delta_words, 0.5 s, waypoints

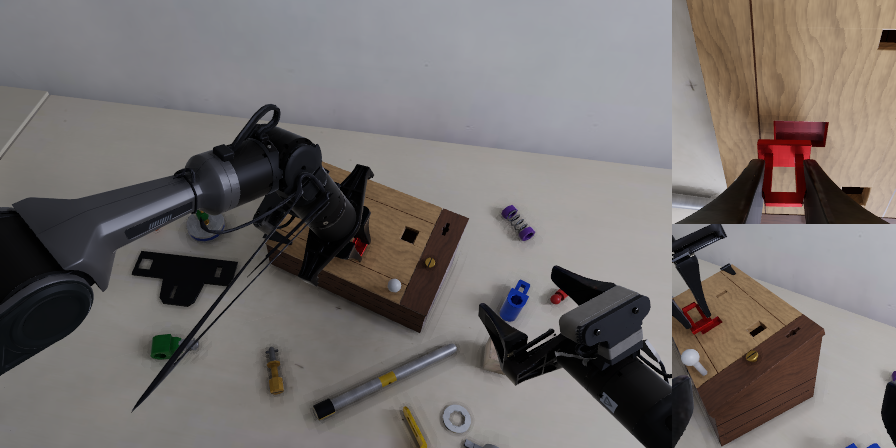R 219 527 289, -44 26 86, 89 -1 46, 100. L 27 582 398, 38 91 14, 45 -31 84, 21. Camera 697, 0 80 60, 100 0 0

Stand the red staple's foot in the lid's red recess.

R up 2 away 2 tipaway 1 ccw 1 tipleft 1 L left 1 up 6 away 9 tipaway 1 ccw 1 tipright 1 close 21
